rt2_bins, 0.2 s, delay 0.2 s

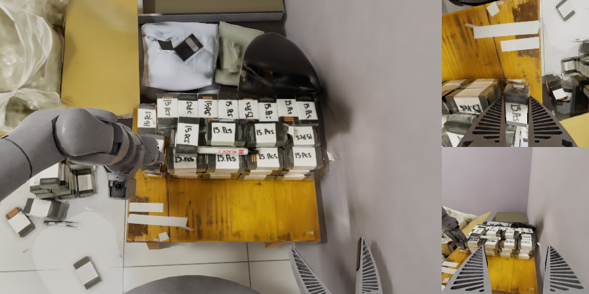R 342 -265 268, 93 -1 -36, 0 -100 3, 119. L 613 41 61, 23 -23 -95, 22 96 -18, 46. Camera 278 11 967, 36 -15 -92, -12 -99 11

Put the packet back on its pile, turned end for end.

0 128 128 128 128 128 128 2 128 128 128 126 128 128 125
